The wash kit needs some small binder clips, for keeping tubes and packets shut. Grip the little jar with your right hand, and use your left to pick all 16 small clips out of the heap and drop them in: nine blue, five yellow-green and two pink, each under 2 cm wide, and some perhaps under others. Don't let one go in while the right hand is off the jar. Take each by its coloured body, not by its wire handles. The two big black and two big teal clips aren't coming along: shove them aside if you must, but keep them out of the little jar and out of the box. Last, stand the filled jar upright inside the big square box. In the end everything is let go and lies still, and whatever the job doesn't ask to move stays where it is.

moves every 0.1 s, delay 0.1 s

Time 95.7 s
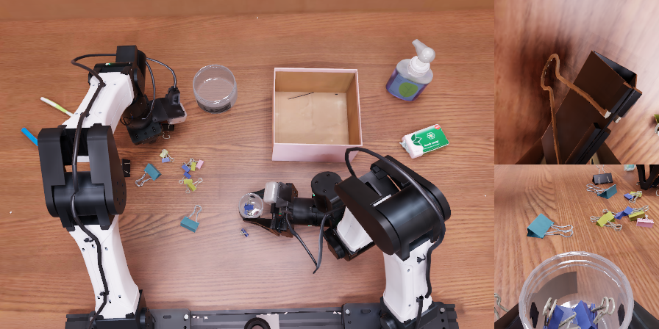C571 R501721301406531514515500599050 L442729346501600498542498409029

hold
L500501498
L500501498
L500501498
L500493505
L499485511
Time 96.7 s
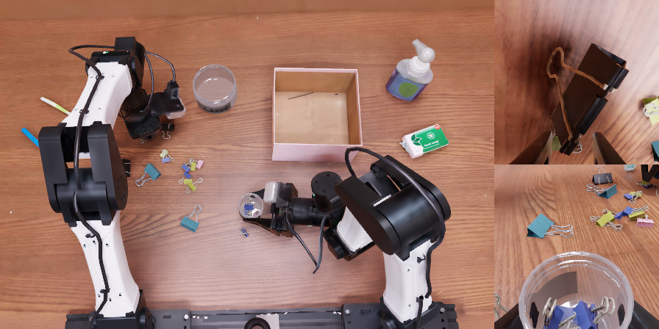C571 R501721301406531514515500599050 L442722346501600492542492409027

L500444507507500501500
L501441506509500501500
L501465507509500501500
L500490510510500501500
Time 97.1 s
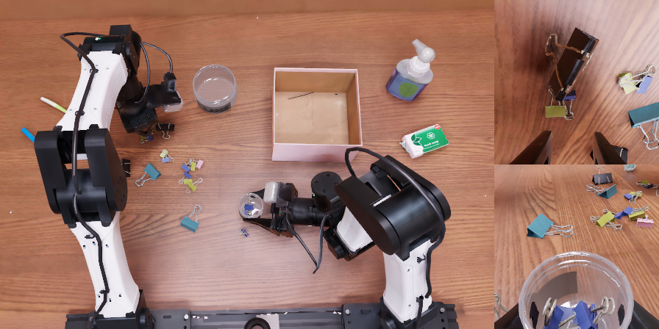C571 R501721301406531514515500599050 L442714345501600490542491410027

L500503507508500501500
L501506500504500501500
L501495502504500501500
L501487504504500501500
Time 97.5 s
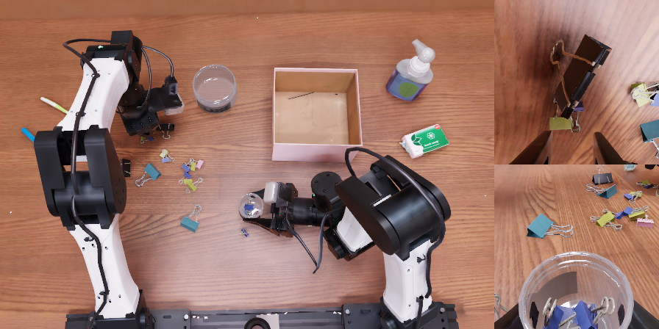C571 R501721301406531514515500599050 L442720345501600493542493409027

L500485505505500501500
L500485505505500501500
L500484505505500501500
L501484505505500501500
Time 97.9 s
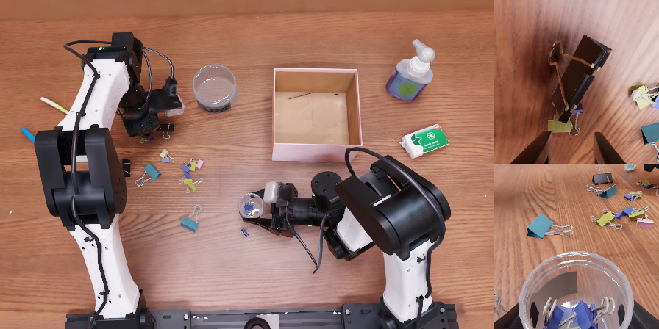C571 R501721301406531514515500599050 L442721345501600493542493409027

L500484505505500501500
L499485505504500501500
L499489504503500500500
L500494503
